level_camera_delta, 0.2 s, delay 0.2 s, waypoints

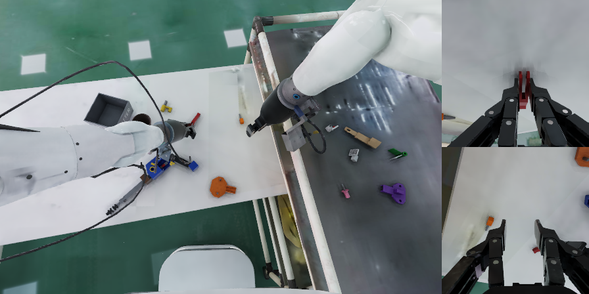R 139 628 267, -15 99 6, -81 -9 -58, 35. L -79 793 349, 25 85 47, -88 0 47, 12. Camera 809, 5 95 32, 100 -5 0

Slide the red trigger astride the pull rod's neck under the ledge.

R497487486489520513501 L503486492488478492488
